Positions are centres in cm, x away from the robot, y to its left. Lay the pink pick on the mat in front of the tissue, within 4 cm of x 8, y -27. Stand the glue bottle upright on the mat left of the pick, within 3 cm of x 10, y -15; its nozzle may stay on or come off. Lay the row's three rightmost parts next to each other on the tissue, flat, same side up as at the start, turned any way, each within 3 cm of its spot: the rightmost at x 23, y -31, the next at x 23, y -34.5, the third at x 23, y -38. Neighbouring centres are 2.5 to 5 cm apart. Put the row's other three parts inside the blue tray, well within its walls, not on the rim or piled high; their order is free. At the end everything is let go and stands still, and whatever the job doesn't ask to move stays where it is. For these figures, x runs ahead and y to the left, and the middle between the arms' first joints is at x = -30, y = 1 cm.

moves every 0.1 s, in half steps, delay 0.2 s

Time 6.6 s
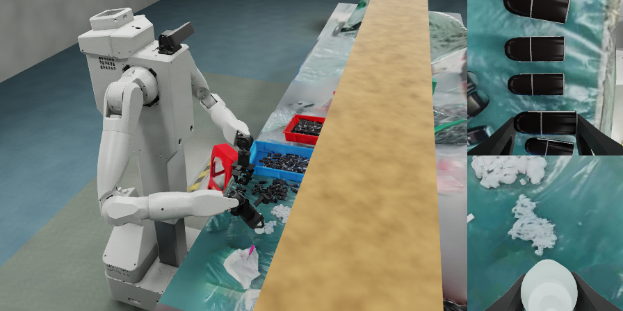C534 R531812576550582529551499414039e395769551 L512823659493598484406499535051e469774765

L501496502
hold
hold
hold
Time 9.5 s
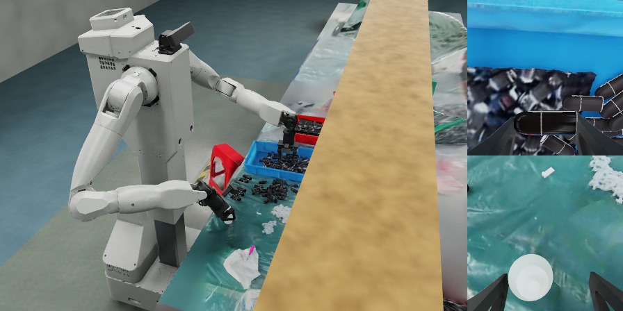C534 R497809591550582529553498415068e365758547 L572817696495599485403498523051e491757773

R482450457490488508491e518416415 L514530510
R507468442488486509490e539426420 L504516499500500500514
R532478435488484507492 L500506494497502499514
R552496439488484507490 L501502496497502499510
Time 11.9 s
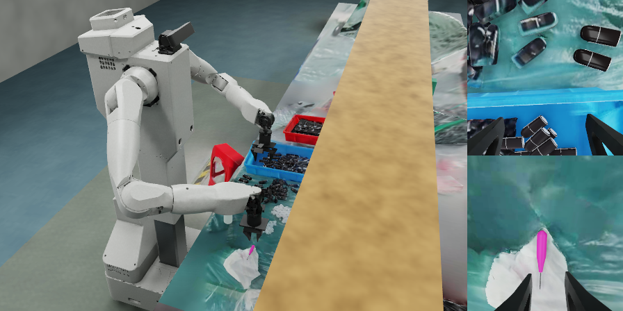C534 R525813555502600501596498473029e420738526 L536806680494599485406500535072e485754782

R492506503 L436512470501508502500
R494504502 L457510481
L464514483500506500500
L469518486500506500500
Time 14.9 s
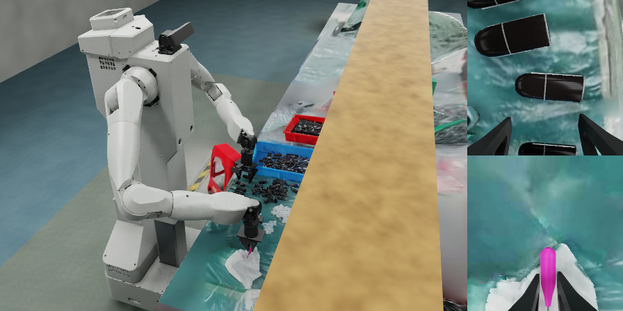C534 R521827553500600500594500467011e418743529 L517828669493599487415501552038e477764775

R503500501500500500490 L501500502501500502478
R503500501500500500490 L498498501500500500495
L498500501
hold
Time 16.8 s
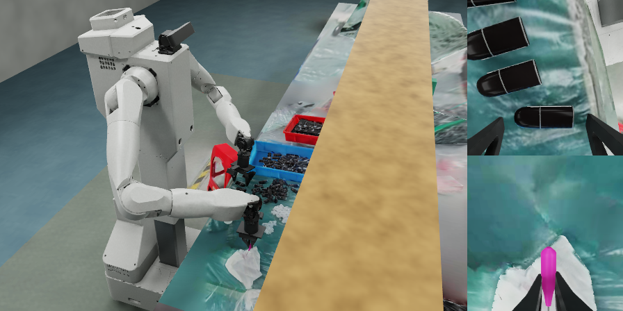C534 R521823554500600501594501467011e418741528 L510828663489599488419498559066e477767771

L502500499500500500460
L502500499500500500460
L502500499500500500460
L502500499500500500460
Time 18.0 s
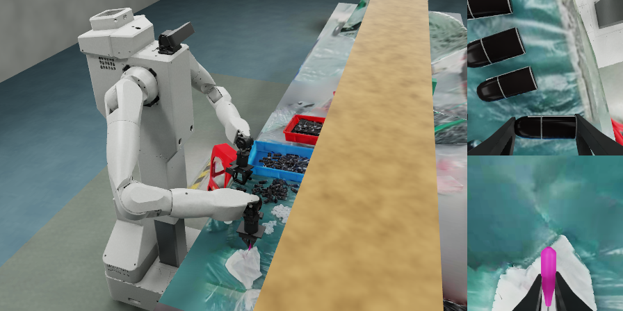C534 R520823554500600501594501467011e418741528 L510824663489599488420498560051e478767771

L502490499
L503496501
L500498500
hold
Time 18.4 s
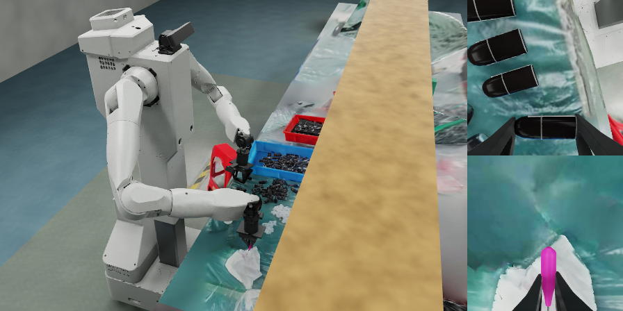C534 R520823554500600501594501467011e417741527 L510822663489599487420499560051e479766771

R476490498500492500490 L521484505500496500490
R454478495500484500490 L541470508500492500490
R432480495500480500490 L562460512499490498490
R424490496498482501490 L565460515501490496490
R421500511499480503490 L559466521502490499490
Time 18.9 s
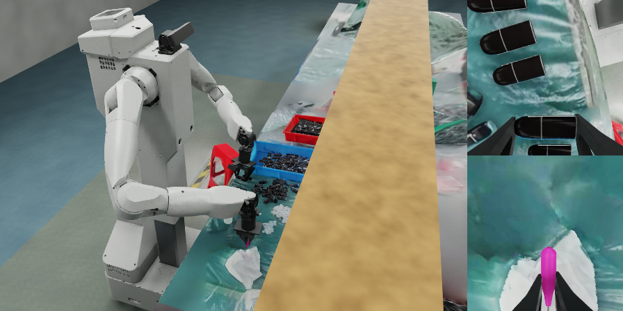C534 R515817554501600501597499475011e413738525 L516817664490599487418499557051e481765771

R422504524501478502490 L559468523500490500490
R430498530500480500490 L560468525500488500490e531470514
R434494535500480500490 L563470526502488499490e533466516
R437498542500478500490 L567472531501490497490
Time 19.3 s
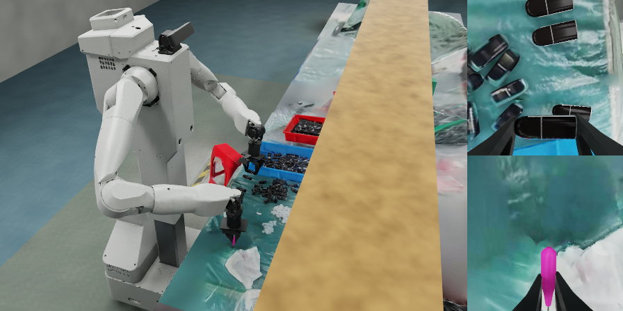C534 R501817557500600501599500488011e402732521 L527811667490598486414499551051e485761772

R439500543500478500490 L567474533501490497490
R445510548501480502490 L561478533499488498490
R448518551501480502490 L560484536500490500490
R464540541500484500490e485522512 L560488538500490500490e519470517
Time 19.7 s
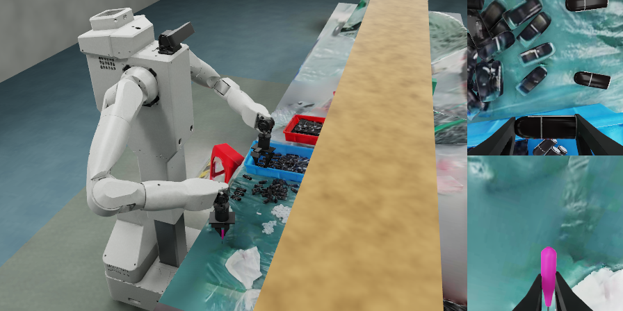C534 R488817567500600500600500504011e396730520 L540805674492599485410499543051e490755775

R474556535502490499490e489534517 L561492540502490499490e521468516
R482556521 L565492545501490497490
R491546516 L565494545501490497490
R498524507501500502520 L560502542500488500490
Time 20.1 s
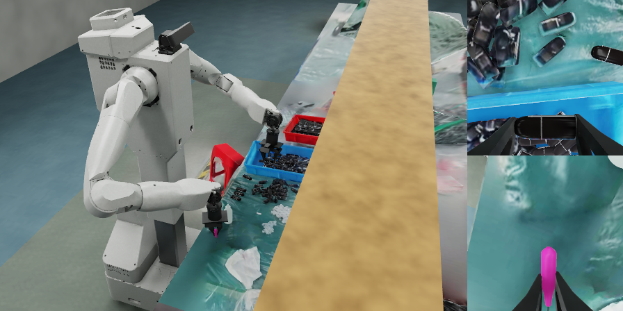C534 R483824572500600500599500510011e394732521 L550804681493599486407499537051e493752777

R501510502500500500520 L558508543500488500490
R503502501500498500517 L556514544500490500490
L555516546499490498490e508484510
L552522545499490498490e507486508
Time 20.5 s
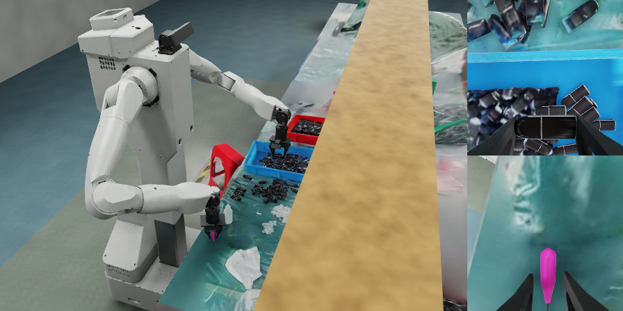C534 R481828573498600501599501511029e394735522 L563805690494599485404499529051e494749779

L552524549502490499490
R505476507 L549534546502492499490
R505452515 L545540541
R513436523509512495507 L535546532
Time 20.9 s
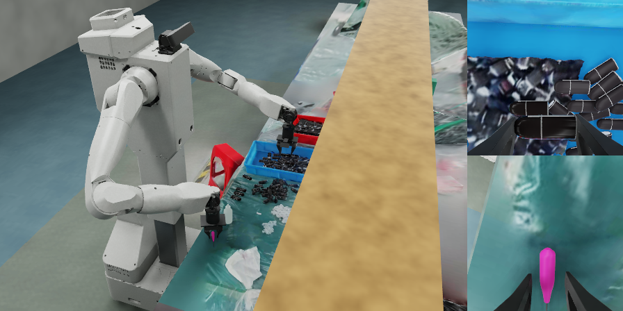C534 R482826574497600501599503511029e394734521 L572811700496599486403499524051e494748779

R516430533516524492507 L528552526
R506438530519532495511 L516544514
R504444535520532497508 L506538506
R502452546523532498511 L500522500498500501515
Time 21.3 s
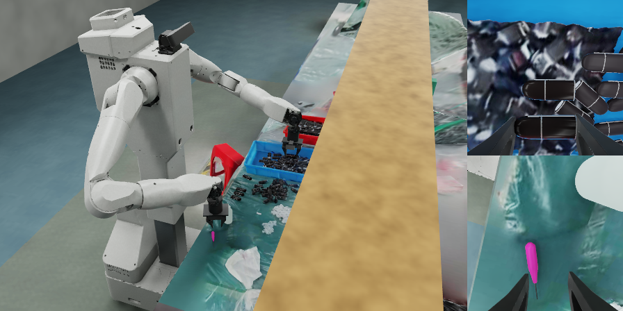C534 R487811579505599511600496494040e393732521 L578819705496599485403499523051e495750778

R503456550522532496508 L501508496498500501515
R504460554522532496511 L499504498500500500514
R505462556523532498508
R507470561523532498512
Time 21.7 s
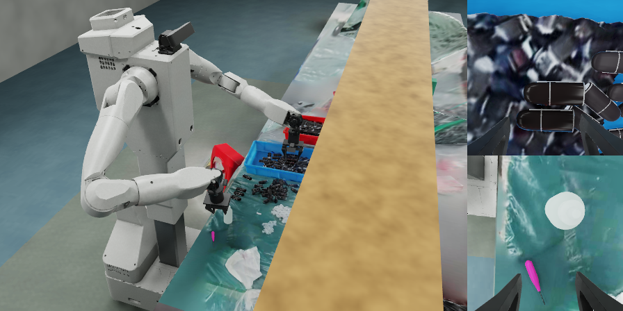C534 R490802588511597524596495473051e391732521 L578820704496599485403499523064e495750777

R509476565522532496508e482548528
R506488576516520498512e500560534 L495480487
R505498585511510502508 L494456477
R511510590507502502510 L485448459509508495500
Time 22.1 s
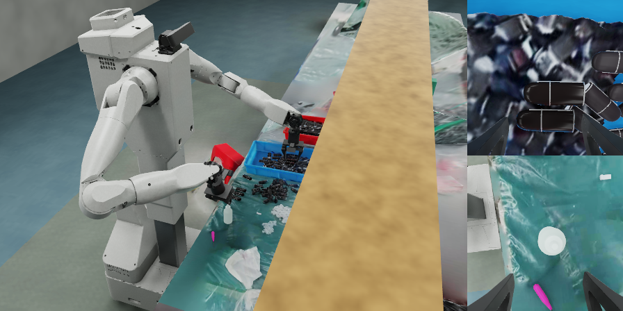C534 R493796596520593531588497453064e390737524 L578820704496599485403499523064e495750777

R518516581504498499507 L485450446516516490500
R528522566 L481456437521520488500
R539530554494502496500e613456476 L478462433521522488500
R535552562e606480494 L472468429521522486500
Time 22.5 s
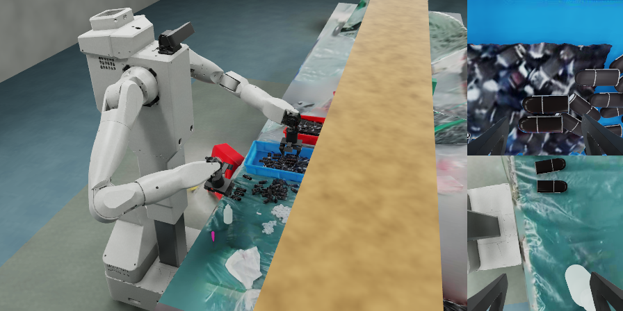C534 R493800613519591537588501453074e398742526 L573811694500600498406500533064e499749774

R529574568e599504509 L469472431519522487500
R531584569e587524524 L464476434521522488505
R528584566e571536532 L462480435521522488505e545480465
R522542539 L456484437521522488505e545476465
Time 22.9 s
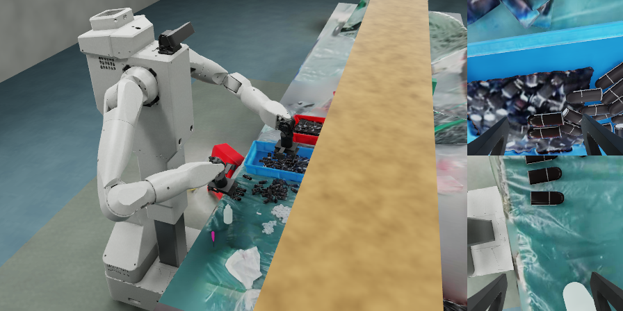C534 R496812622519592534588500452074e408742527 L566808683508599513412501547067e505747768

R514504510 L456482442522522486500
R499500492 L456482448518520485500
R498500494 L446492449512516491500
Re514482491 L434504464507508495500e518492481
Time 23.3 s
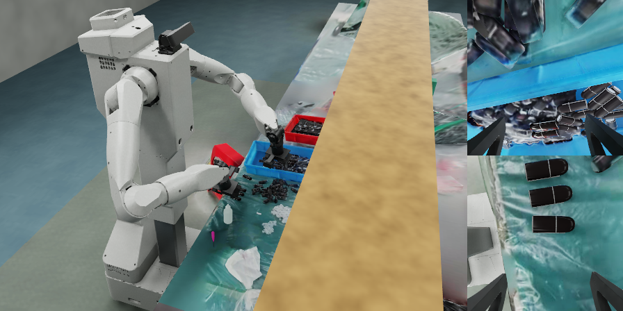C534 R499816625519592535588500452074e415745529 L556806673519595526420500559070e511746762

Re517480489 L431512474e512490491
R504496499 L433510484
R511494496 L442504491
R496502501 L432514501
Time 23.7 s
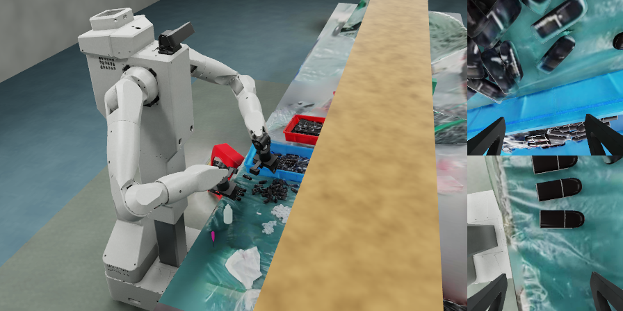C534 R499816625519592535588500452074e415743529 L543810668520594528421499561070e512746759

R492504503e516480490 L425522510
R496504501e517476489 L449518512
R508494497 L461514516
R513492495 L464512517e493494517
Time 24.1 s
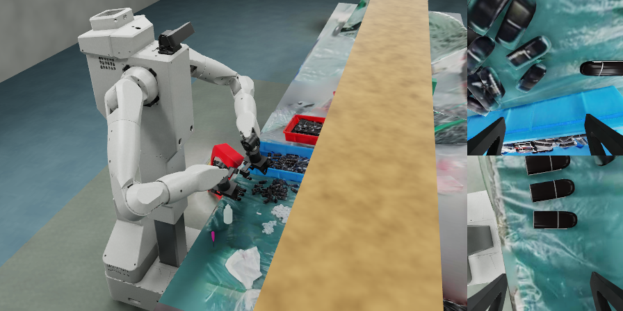C534 R497816626518592535588501452074e417742528 L530813669521594527421499562070e510747761

R494504502 L460512519e494494519
R491506503e514480491 L472508512
R496504501e517478489 L482504509
R504496499 L483504511
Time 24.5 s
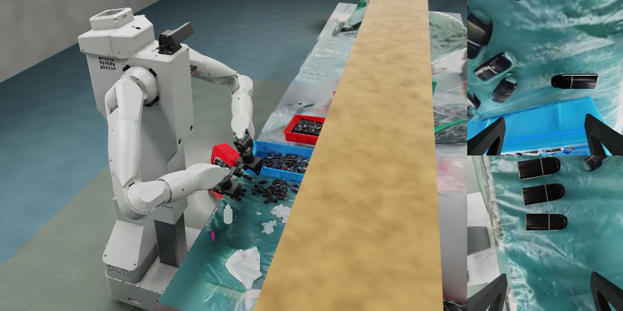C534 R498816625520592534588499452074e419740527 L524815671521594527421499562070e509747763

R515490495 L481504513
R496504499 L481506513
R490508502 L483506511
R494504502 L484506510
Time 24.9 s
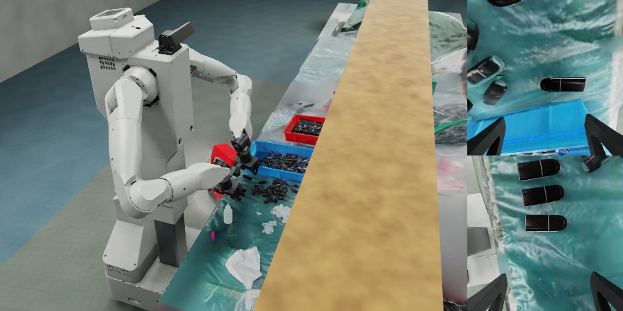C534 R500815625520592534588499452074e420738526 L522815673521594527421500561070e508747764

Re511488494 L486506509
Re511486494 L484506510
R504496499 L489504506
R510494498 L494500502
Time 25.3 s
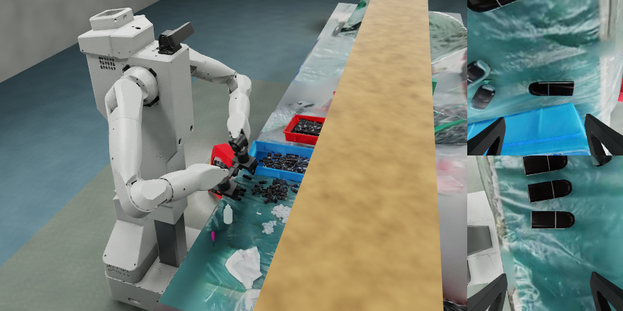C534 R497817626517592535588502452074e421738526 L519816674521594527421500561070e507747765

hold
R494504502
hold
hold
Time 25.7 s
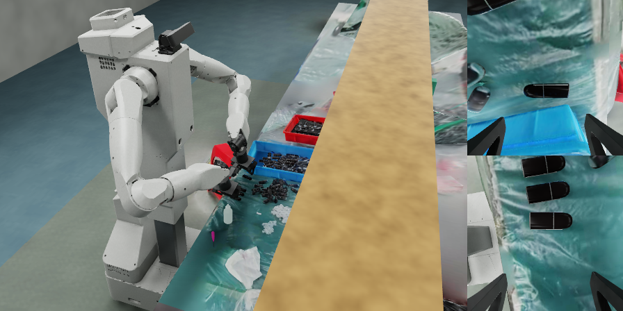C534 R498816625519592534588500452074e421737526 L519816674521594527421500561070e507747766

hold
hold
hold
hold
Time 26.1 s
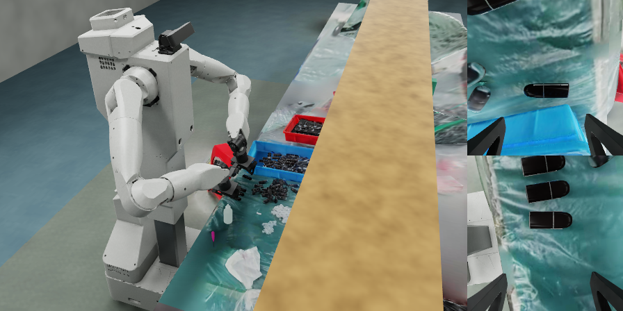C534 R499816625519592534588499452074e421737526 L519816674521594527421500561070e506748766

L501516504499502503500
L505530507
L500540513498500505500
L501544515
L502544516
L505544513e470524506
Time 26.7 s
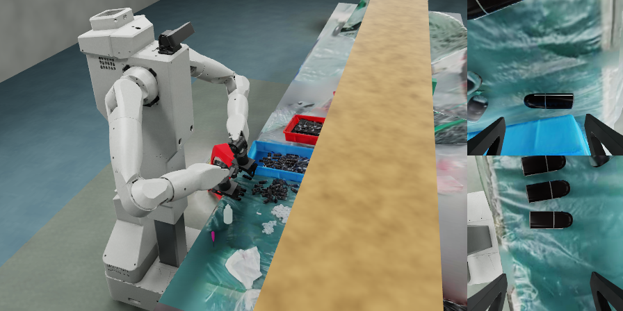C534 R499816625519592534588499452074e421737526 L519822675520595524421501562070e504749768

L503528509501500502460e478520504
L497514503501502502460
L494506502501502502460
L497502499501500502460
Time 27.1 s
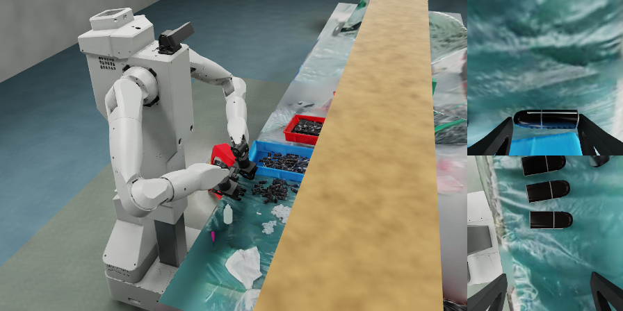C534 R499816625519592534588499452074e421737526 L520827678520595525421500561051e500752769

L497502499501500502460
L497502499501500502460
L498478494
L498454488
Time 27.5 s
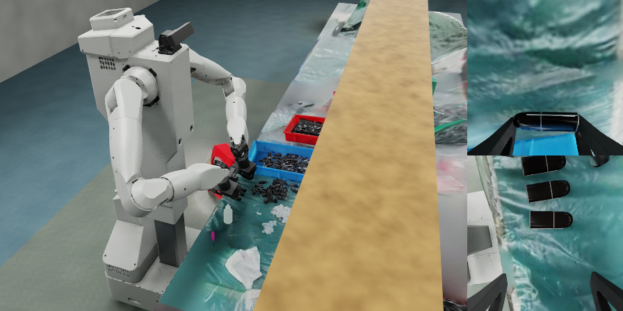C534 R499816625519592534588499452074e421737526 L520827678519595526421499561051e501751769

L515432484494496500490
L532426482489492500490
L546434492490488502490
L549444501491486503490
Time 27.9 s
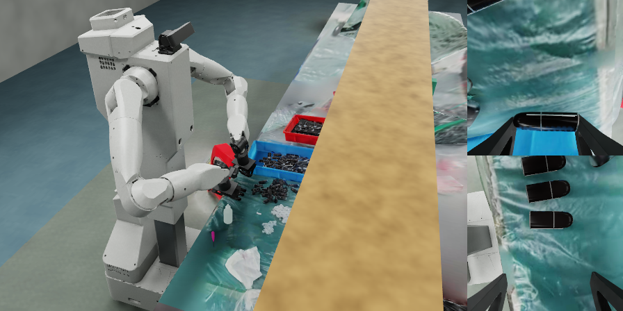C534 R499816625519592534588499452074e421737526 L522816674517596522420500560051e503749769

R516516520 L555454506491486505490
R529532540503500501500 L562460512491486503490
R536540557 L567468514491486503490
R534536560 L564478517492486503490
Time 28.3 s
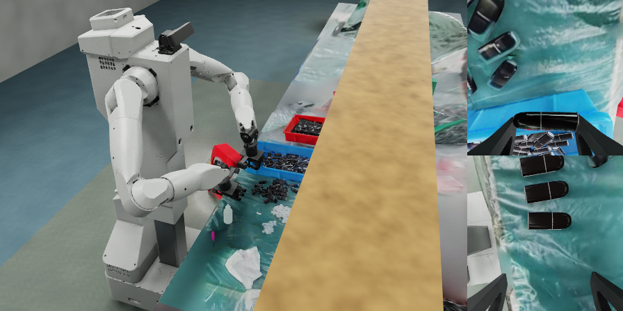C534 R503818628520592534588499452074e425739528 L533806674511598516414501551051e505746771

R519526542 L543490514496490501490
R511530524 L518498508
R507532514 L499502504
R506530504
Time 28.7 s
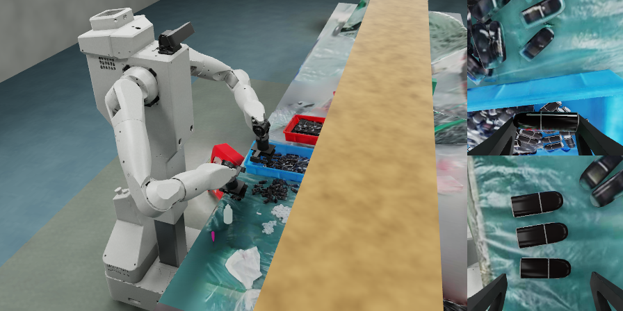C534 R507822637520591536588500453074e431744534 L541804677509599514411502546051e505744772

R499516503500500500460
R498506501500500500460
R501502502500500500460
R499504498498500501460
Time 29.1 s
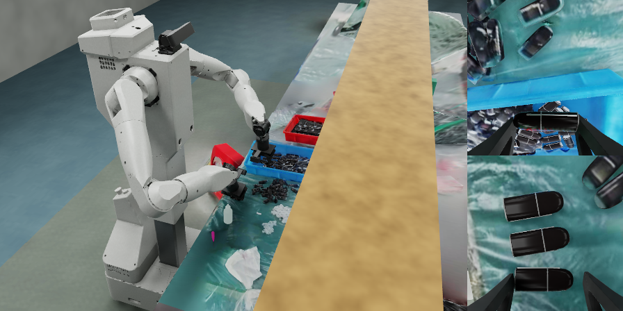C534 R507825637520591536588500452036e432746535 L540804677509599514411502546051e505744772

R499508496498502501473
R499510492498502501488
R500506494e504496499
R499506496
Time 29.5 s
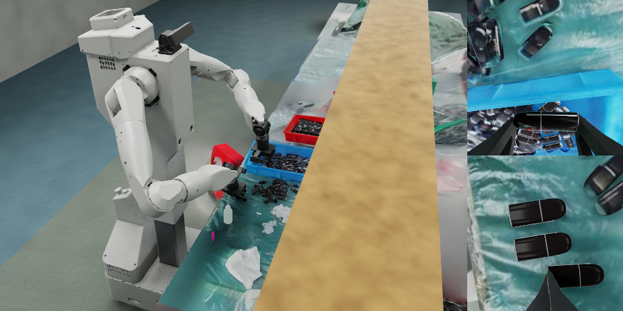C534 R507825638520591537588500452000e432746535 L540804677509599514411502546051e505744772

R501504497
R499496496
R499488496
R499482498 Le510488503
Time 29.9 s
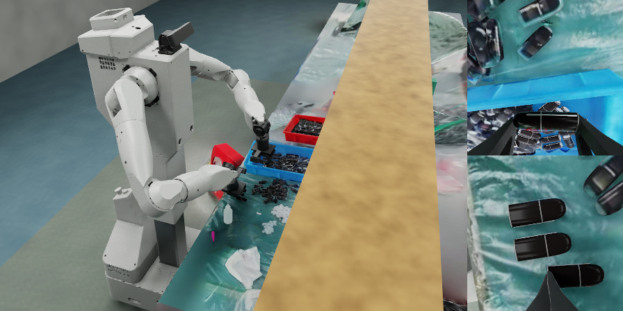C534 R507825637520591537588500452000e432745535 L540804677509599514411502546051e505744773

R501476502 Le510486503
R499474504
R500472506 L511492500
R501472508
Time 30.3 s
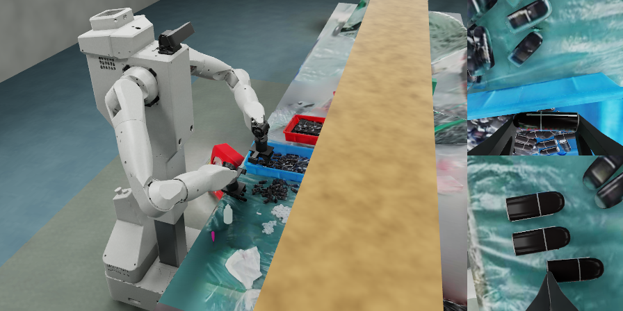C534 R507825636519592534588500452000e432745535 L540804677508599514412501547051e506743773

R500478506 L496504501
R500484506
R500486506e511488496
R503486508e511488496
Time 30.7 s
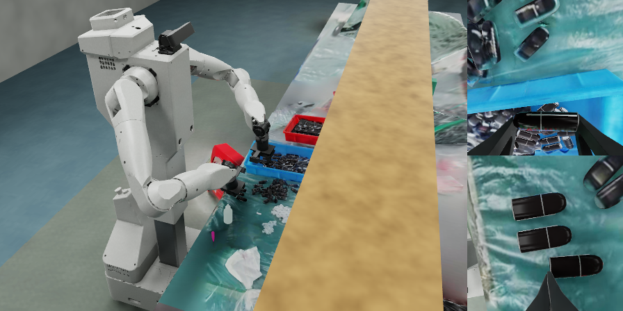C534 R506823636519592534587500452000e432744534 L540805677509599514412501547051e506742773

R505484507
R503484509
R498492507
R499496503
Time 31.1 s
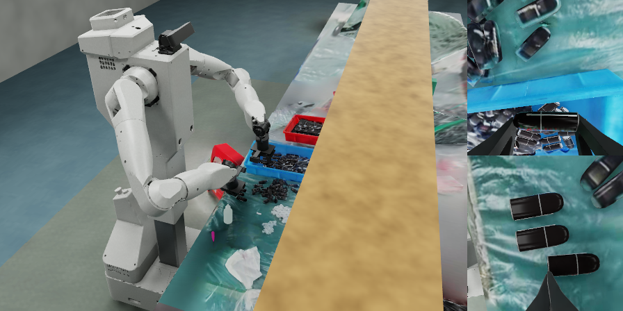C534 R506822636519592535588500452000e433743534 L540804677509599514412501547051e506742773

hold
hold
hold
hold
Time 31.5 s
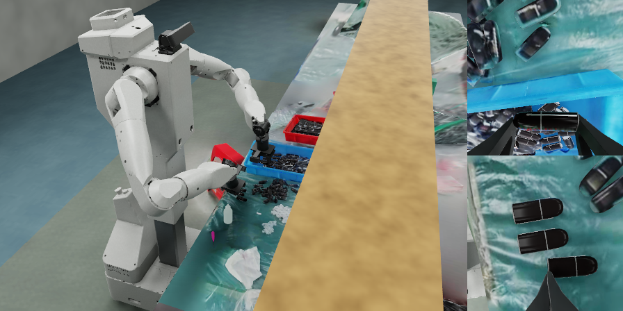C534 R507821637520591535588500452000e433743533 L540804677509599514412501547051e506742773

hold
R508498499498496501540
R518496496498494501540
R528492494500492500540
R531492491499494498540
R531492493499494498533
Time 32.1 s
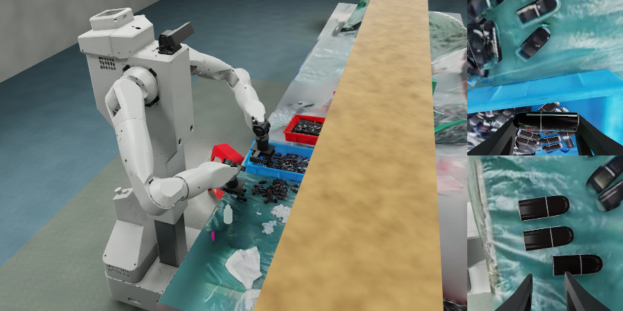C534 R508820636516592537589502455048e435741533 L540804677509599514412501547051e506742773

R526494495497492499519
R514514491497494499506
R507530489
R501540496e485528512
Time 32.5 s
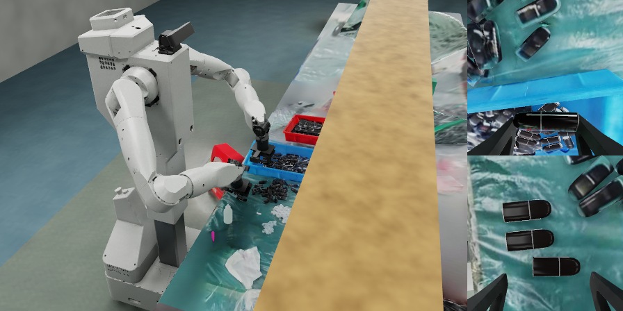C534 R512820635516592537591500459073e438739533 L540804677509599514412501547051e506742773

R500540506e488536519
R492534513
R492520513
R498508507501500502460
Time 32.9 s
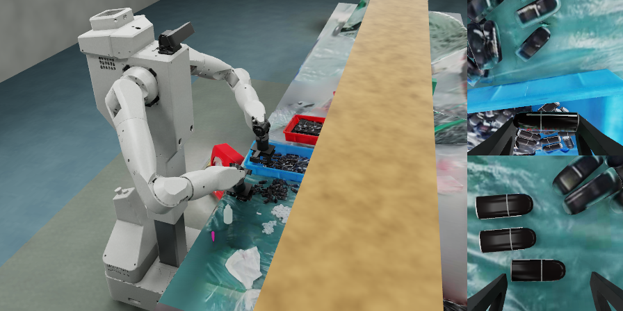C534 R513827634517592536591499459073e437742535 L540804677509599514412501547051e506742773

R503504501500500500460
R503502501500500500460
R501502502500500500460
R501502502500500500460
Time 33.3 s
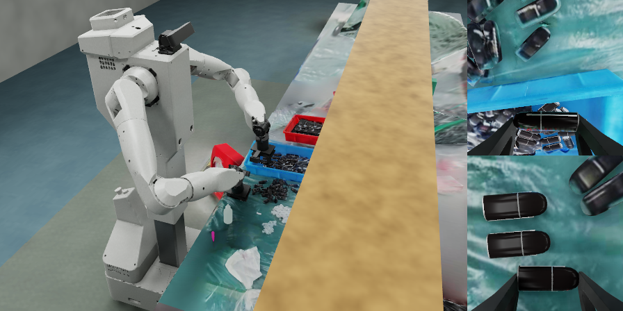C534 R512828635516592536591500459051e437743535 L540804677509599514412501547051e506742773

R503500501500500500460
R503476501
R500450500
R501460497
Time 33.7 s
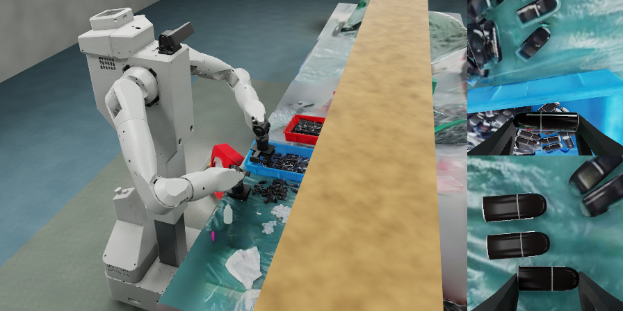C534 R512827635516592536591500459051e438743535 L540804677509599514412501547051e506742773

R502478499
R500500494
R498504494
R498504494
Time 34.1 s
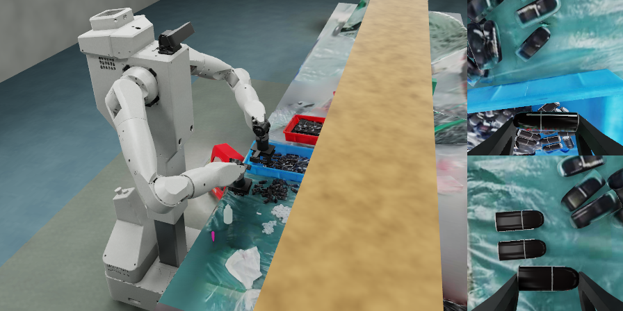C534 R514820636517591537592499460051e438741535 L540804677509599514412501547051e506742773

R498504494
R499502496
hold
hold
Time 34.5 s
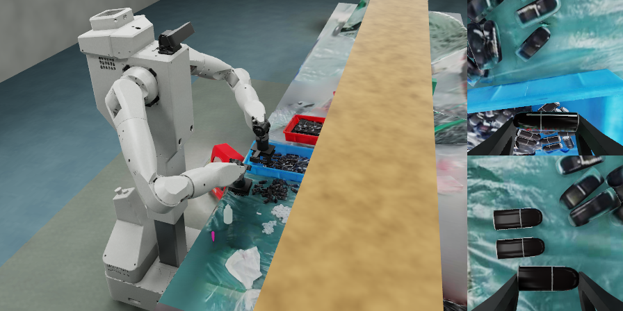C534 R514820636517592537592499460051e438741534 L540804677509599514412501547051e506742773

hold
R505480485 L520500510496496501490
R511460471 L544502520493492505490
R517454452500498500490 L564504530492488503490
R526448442 L567512538493486505490
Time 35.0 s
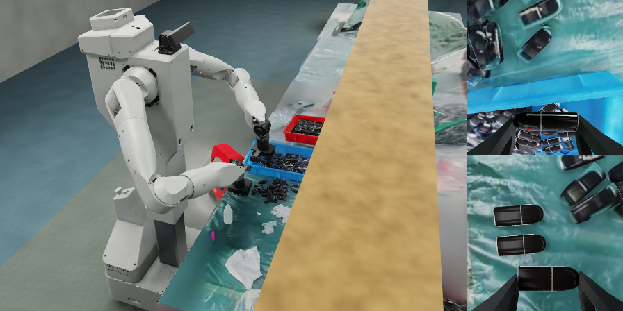C534 R513818632514592537592502460051e437738532 L545803678507599510410502543051e505742774

R527458435 L557520535492488507490
R520470433499498498490 L555524533492488507490
R519482429 L554528532493488505490
R517490428499498498490e469482479 L555532529493488505490
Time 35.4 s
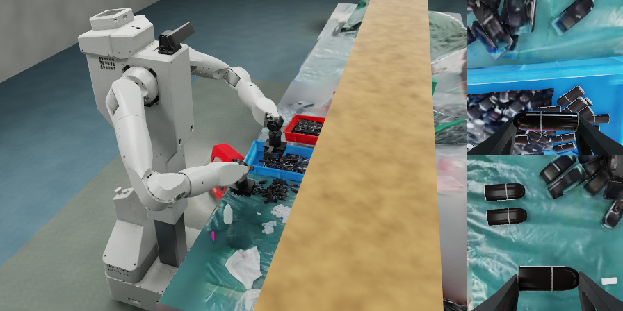C534 R516811622514592538592501461051e435732527 L557806683503600505407501536051e504742775

R519494423e464490483 L552540526491488505490
R515498422499500498490 L550544527492488507490
R499508426 L537552519494492506490
R501506427500498500490 L531556514495494504490
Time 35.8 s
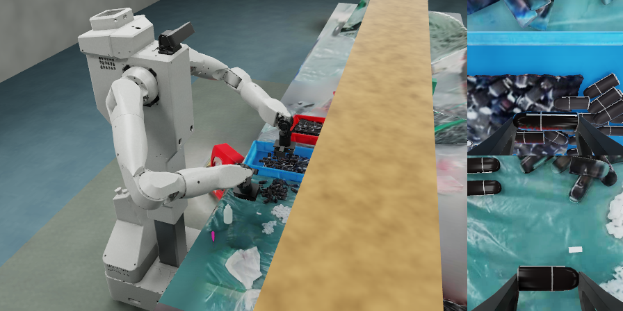C534 R520809607515591538593500463051e429727523 L570813690500600499404500527051e503744775

R507500425 L515550507
R510498422499498498490e467496491 L505542502
R508498423e467502491 L499522498501502502514
R504504424499498498490 L499508496500502500514
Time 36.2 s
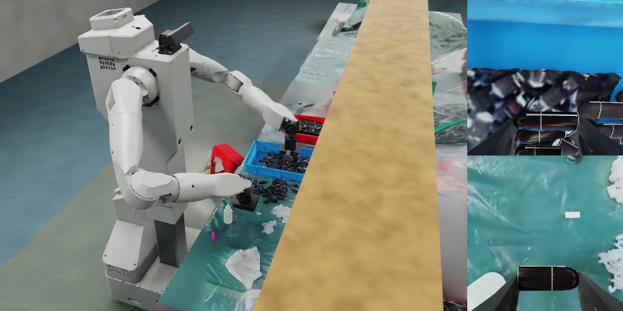C534 R521809592515591538594499465051e424724520 L573821692499600498403499524051e502747772

R483518430 L497502497500500500513
R489512429
R497504427498498501490
R497502427
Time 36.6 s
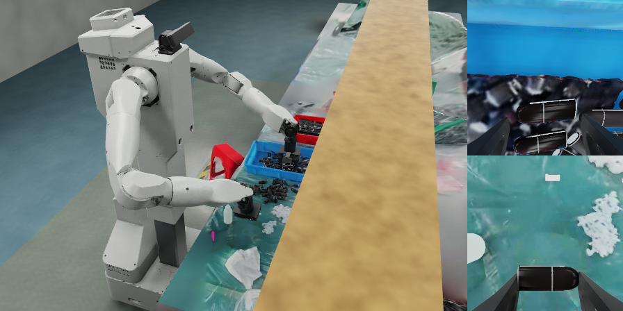C534 R519812581513591539594501466051e419722518 L573822692498600498403499525063e502748772

R497504427e473498495 L500480500
R496502425499498498490e473500495 L500460500
R494506430 L501436497500502500514
R482518438 L507422502499500498514
